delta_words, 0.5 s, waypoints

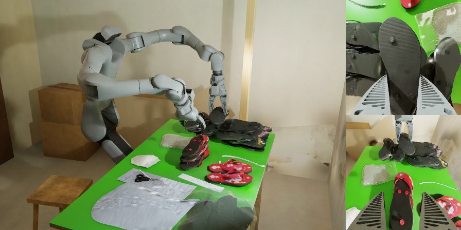R 105 643 1604, 28 74 61, 92 -3 -39, 95. L 272 711 1982, 5 100 -1, -95 5 32, 78. Camera 859, 0 34 94, 100 0 0

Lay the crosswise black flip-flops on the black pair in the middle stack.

R tipaway 0 open 2 L left 44 down 41 away 26 ccw 1 tipleft 1 close 41
